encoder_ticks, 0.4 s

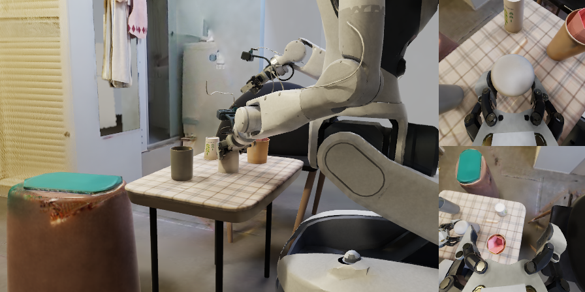R joints -100 -79 93 -126 -76 -5 65, 452 -228 260, 79 15 -60, 18 -98 -2, 126. L joints 95 -89 -65 -77 96 -21 -16, 410 -1 67, 59 -58 -56, -70 -71 1, 74. Camera -102 1144 343, 42 -88 -20, -90 -43 1
912,1151,3106,616,1178,1990,2790,126,3124,1031,1305,1166,3135,1810,1868,74

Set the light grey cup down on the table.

912,1151,3106,616,1178,1990,2790,126,3125,1031,1305,1166,3136,1811,1868,105
